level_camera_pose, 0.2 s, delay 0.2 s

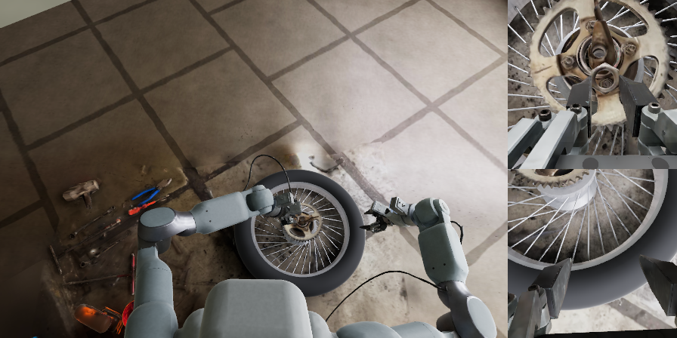R 434 1304 437, -45 87 21, 41 0 91, 61. L 166 1338 454, 50 86 7, 14 0 -99, 23. Camera 1541, 0 89 45, 100 0 0
R608826359455587521541500591061 L541835364550586507514500401023

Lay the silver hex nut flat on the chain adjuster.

R608826359455587521541500591062 L543835364550586507515500401012
